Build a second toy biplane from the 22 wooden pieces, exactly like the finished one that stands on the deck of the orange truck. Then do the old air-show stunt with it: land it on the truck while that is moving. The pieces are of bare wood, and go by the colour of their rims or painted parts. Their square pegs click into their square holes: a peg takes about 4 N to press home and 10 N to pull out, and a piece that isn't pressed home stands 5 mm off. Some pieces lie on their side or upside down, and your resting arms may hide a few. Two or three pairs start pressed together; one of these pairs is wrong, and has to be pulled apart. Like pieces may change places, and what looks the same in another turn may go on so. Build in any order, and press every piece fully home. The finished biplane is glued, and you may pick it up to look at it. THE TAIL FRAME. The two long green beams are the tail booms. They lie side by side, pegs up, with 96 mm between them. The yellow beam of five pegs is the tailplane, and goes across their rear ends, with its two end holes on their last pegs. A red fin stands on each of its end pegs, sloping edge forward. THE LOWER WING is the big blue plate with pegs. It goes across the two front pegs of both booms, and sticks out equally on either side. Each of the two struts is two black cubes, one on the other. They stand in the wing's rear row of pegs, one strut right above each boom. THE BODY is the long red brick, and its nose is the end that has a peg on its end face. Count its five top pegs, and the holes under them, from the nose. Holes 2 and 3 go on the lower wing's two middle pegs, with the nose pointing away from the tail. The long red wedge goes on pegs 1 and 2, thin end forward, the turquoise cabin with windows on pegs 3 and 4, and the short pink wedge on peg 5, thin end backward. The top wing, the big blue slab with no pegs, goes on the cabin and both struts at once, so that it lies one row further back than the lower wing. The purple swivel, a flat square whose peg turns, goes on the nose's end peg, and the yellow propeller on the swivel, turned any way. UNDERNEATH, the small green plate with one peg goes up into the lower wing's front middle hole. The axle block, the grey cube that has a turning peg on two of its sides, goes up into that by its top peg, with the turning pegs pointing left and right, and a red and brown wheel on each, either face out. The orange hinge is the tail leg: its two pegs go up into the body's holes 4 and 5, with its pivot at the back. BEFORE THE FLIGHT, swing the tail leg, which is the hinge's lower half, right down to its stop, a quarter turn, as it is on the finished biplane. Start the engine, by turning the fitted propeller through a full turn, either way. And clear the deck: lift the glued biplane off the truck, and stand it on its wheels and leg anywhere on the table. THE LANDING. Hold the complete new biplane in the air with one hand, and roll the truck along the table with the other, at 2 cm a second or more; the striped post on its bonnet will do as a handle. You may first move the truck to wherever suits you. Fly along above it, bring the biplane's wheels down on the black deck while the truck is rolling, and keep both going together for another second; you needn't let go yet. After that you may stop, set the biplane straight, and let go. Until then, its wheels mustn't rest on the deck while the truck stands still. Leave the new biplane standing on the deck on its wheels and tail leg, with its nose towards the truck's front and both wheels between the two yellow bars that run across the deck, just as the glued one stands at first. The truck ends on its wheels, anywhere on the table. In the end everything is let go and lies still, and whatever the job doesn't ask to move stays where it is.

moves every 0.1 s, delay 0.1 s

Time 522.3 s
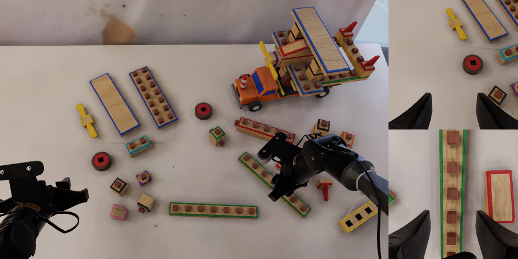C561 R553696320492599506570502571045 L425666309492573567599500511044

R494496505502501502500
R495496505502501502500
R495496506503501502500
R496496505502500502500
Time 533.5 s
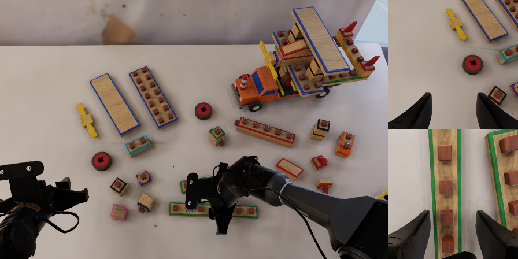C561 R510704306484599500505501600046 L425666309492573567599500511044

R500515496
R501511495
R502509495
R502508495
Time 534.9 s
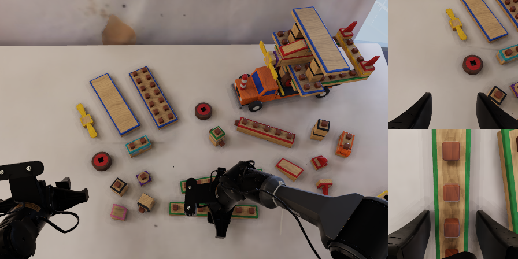C561 R510709305485599498503502600046 L425666309492573568599500511044

R500500500500501500460 L503487526496499497534
R501490499500500500468 L507482549492498495519
R502480498500499500469 L511484564488497493500
R515477485500493500469 L518493573486495493500
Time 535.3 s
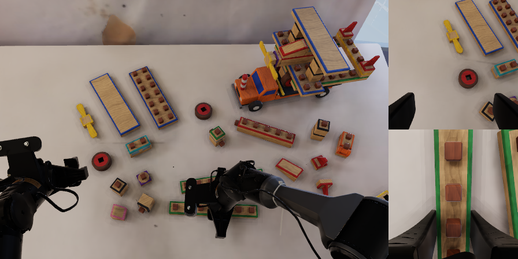C561 R510708305485599499503502600031 L426660321494575565599497513078

R527475474500486499490 L522501575486494494500
R533487469501483499490 L528512573488493497500
R533500469500483499490 L532518571489492499500
R522508480500489500490 L537527566490491500500
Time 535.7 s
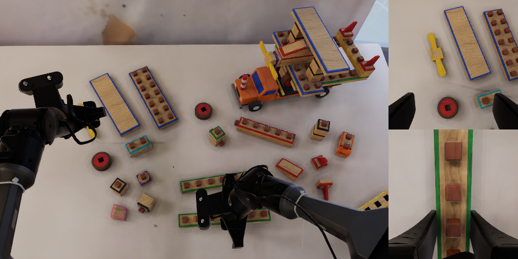C561 R518703297487599496489502599031 L434660347496584555598492520078

R510510492501494501490 L540532563491490501500
R502505501502498502490 L545539556493490502500
R499500504 L547542551495489503500
R500498504 L551547544497489504500
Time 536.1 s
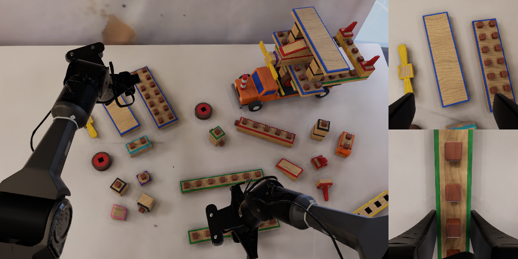C561 R522706292487599495481503598031 L448670370491588547595494530078

R500498503 L552550539498488504500
R500498503 L547551530499489504500
R500498503 L540550523500490504500
R500498502 L523540515500493504500
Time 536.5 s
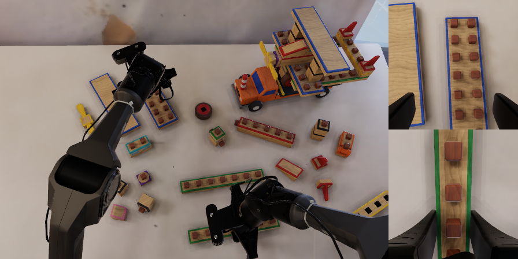C561 R522706292487599495481502598031 L466687384483588545591497540078

R500498502 L508530510500495503500
L501516504500498503500
L496506502500498503500
L497501501
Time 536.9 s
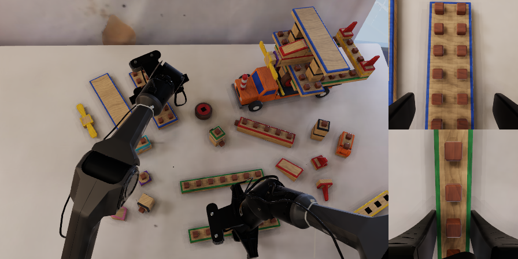C561 R523706293487599495481502598031 L471697387480588544590499544078

L498500500
L498502499
L498502498
L498502498
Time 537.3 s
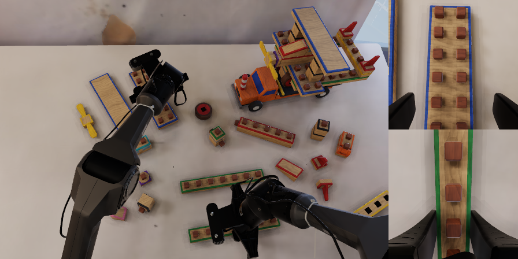C561 R522706293487599495481502598031 L470696388479587545589499545078

L499501498
hold
hold
hold
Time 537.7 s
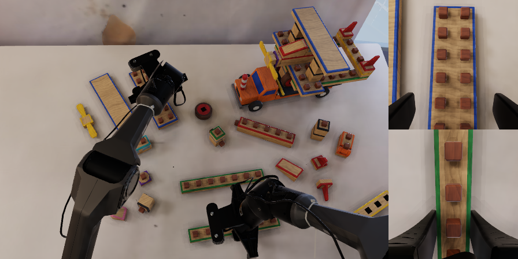C561 R522706293486599496481502598031 L469697387477587544589500545078

hold
R500504499 L496510506
R500507499 L493519512
R500509500 L492525516
R501510499 L491525518
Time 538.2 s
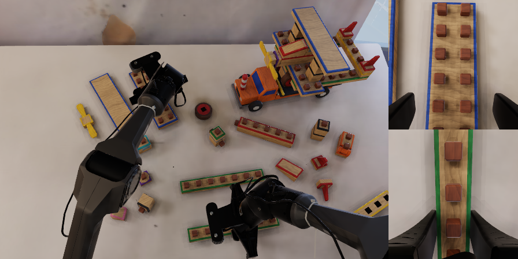C561 R522706293485599496481501598031 L469701388477587543589501546078

R502511498 L492520516
R503510497 L495514514
R503509497 L497508511502502499500
R503508497 L499504508502502499500
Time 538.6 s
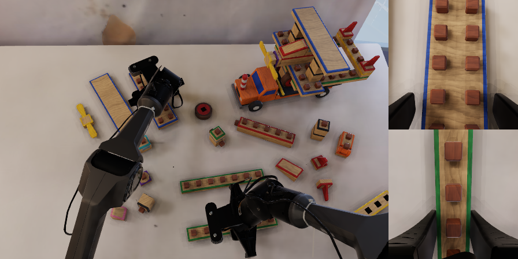C561 R521707294485599497481500598031 L466708392476587542589502546078

R503507497 L499501506
R503506497 L500499505
R503506497 L499499504
R503505497 L499499504
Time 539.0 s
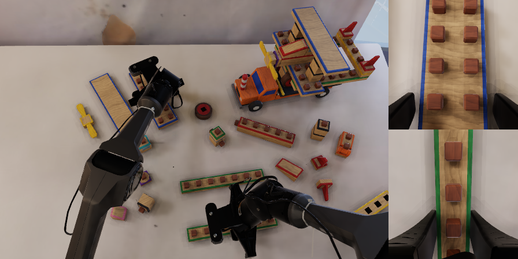C561 R522708294485599496481501598031 L466709393476587543589502545078

R502503498 L499498504
R501502499 L499498504
L499499503
L500499502
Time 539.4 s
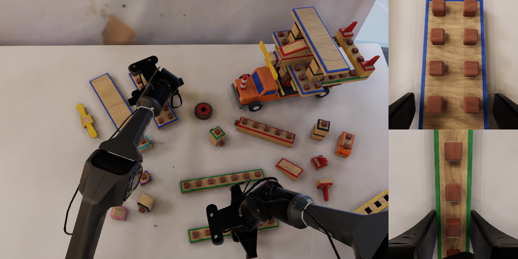C561 R522709293486599496481502598031 L466709393477587544589502545078

hold
hold
hold
hold
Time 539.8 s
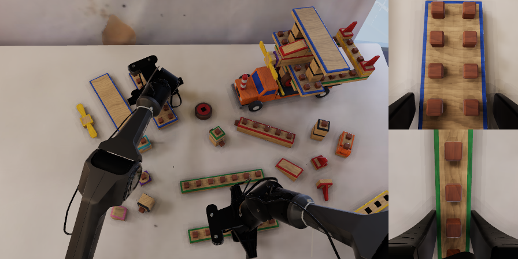C561 R522709293486599496481502598031 L466709394477587544590501545078

hold
R500500500499500501516 L500500500500500499460
R500500500499500501516 L500500500500500499460
R500500500500500500513 L500500500500500500460
